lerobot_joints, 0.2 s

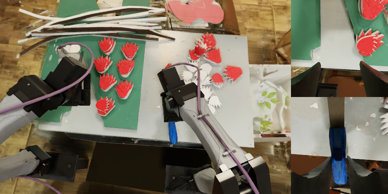R joints 28 85 58 -56 1 18, 206 -164 69, 10 3 -99, 17 -99 -1, 25. L joints -33 74 64 -60 -17 -34, 232 168 144, 44 7 -90, 9 -100 -4, 67. Camera 51 -84 840, 28 3 -96, 11 -99 0
{"right_j1.pos": 27.6, "right_j2.pos": 85.2, "right_j3.pos": 57.7, "right_j4.pos": -56.2, "right_j5.pos": 1.0, "right_j6.pos": 17.8, "right_grip.pos": 29, "left_j1.pos": -32.8, "left_j2.pos": 73.9, "left_j3.pos": 63.7, "left_j4.pos": -59.5, "left_j5.pos": -17.1, "left_j6.pos": -34.3, "left_grip.pos": 77}

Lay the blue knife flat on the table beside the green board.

{"right_j1.pos": 33.1, "right_j2.pos": 89.2, "right_j3.pos": 62.8, "right_j4.pos": -55.6, "right_j5.pos": 4.2, "right_j6.pos": 28.3, "right_grip.pos": 22, "left_j1.pos": -32.8, "left_j2.pos": 73.9, "left_j3.pos": 63.7, "left_j4.pos": -59.5, "left_j5.pos": -17.1, "left_j6.pos": -34.3, "left_grip.pos": 78}
